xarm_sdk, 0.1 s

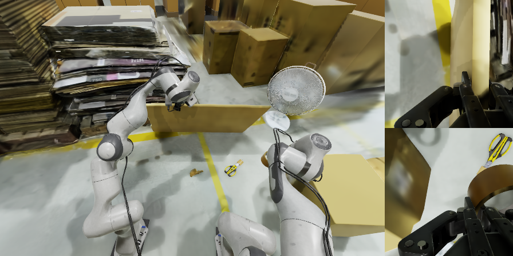R 343 -517 406, 30 -6 -95, 36 93 5, 9. L 654 118 487, 33 37 -87, 91 10 40, 19. Camera -121 -48 1152, 67 4 -75, 9 -100 3
right.set_servo_cartesian([343.3, -517.2, 406.4, 176.9, 17.4, 157.8])
right.set_gripper_position(86)
left.set_servo_cartesian([654.2, 118.3, 487.2, 155.4, -18.0, 104.4])
left.set_gripper_position(184)

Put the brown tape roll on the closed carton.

right.set_servo_cartesian([341.4, -594.0, 453.1, 180.3, 15.9, 151.4])
right.set_gripper_position(0)
left.set_servo_cartesian([654.1, 118.2, 487.4, 155.3, -18.0, 104.3])
left.set_gripper_position(0)
